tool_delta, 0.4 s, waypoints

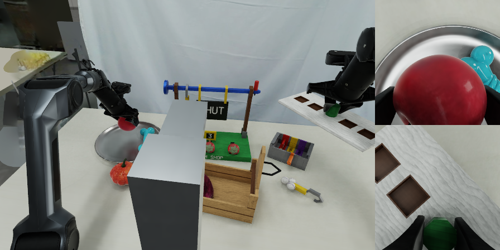R 382 302 532, 15 86 48, 96 0 -29, 26. L -230 481 752, 24 89 39, 88 -3 -47, 79. Camera 566, 0 56 83, 100 0 0

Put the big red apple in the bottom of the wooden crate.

R500500500500500500487 L503666453482481543487
